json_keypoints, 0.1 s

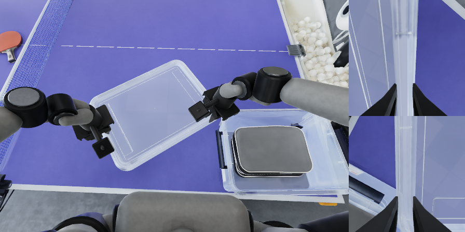R 303 -91 227, -14 22 -97, 83 56 0, 17. L 236 247 226, -1 -2 -100, -55 83 0, 18. Camera 49 12 775, 42 2 -91, 4 -100 0
{"right": {"points": [320.8, -117.5, 342.4, 288.0, -101.7, 226.6, 318.8, -80.9, 226.7]}, "left": {"points": [238.0, 249.1, 345.6, 225.8, 263.1, 225.6, 246.8, 231.5, 225.8]}}

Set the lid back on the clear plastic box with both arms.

{"right": {"points": [310.9, -150.9, 351.6, 287.0, -129.2, 235.6, 304.0, -118.7, 235.7]}, "left": {"points": [246.2, 218.3, 353.8, 240.4, 226.2, 233.7, 250.7, 209.1, 233.8]}}
